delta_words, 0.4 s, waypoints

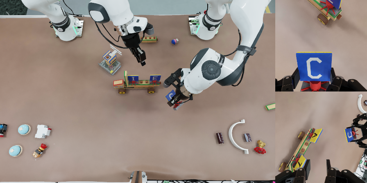R 4 715 426, 32 89 -33, 48 -46 -75, 36. L 180 845 266, -17 99 1, 73 12 67, 61. Camera 1038, -2 94 35, 100 2 0

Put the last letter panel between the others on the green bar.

R right 14 up 32 away 1 tipnear 12 ccw 11 tipright 1 close 1 L left 78 up 66 away 80 tipaway 15 ccw 1 tipleft 14 close 41
